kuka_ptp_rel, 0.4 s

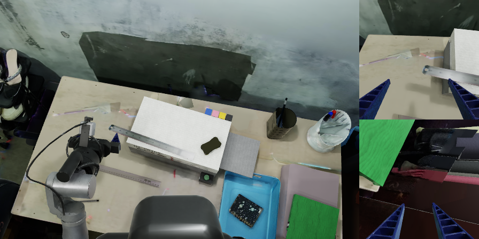R joints 83 -21 5 -122 95 50 -29, -68 -539 157, 46 -82 -33, 18 -28 94, 49. L joints -7 9 8 -137 16 84 93, 432 229 186, 78 -11 -61, -14 -99 0, 103. Camera 76 -23 1221, 36 -2 -93, -2 -100 2

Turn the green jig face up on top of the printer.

R: PTP_REL {A1 -6.94, A2 -5.74, A3 8.09, A4 20.04, A5 22.88, A6 13.52, A7 20.57}
R: GRIP(41.5)
